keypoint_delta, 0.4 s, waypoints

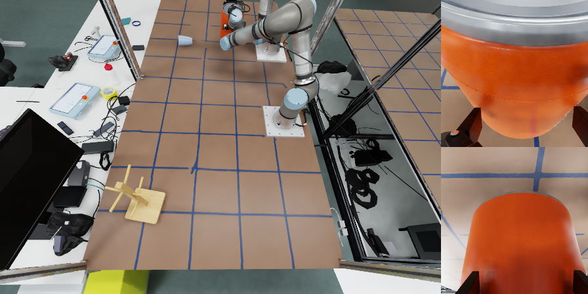R 130 823 1641, -1 67 -74, 100 0 -1, 89. L 129 828 1484, 0 67 74, 100 -1 0, 89. Camera 1010, 4 88 48, 100 -5 0

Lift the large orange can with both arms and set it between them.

R499476464506498498497497499 L499473465500499502500498502
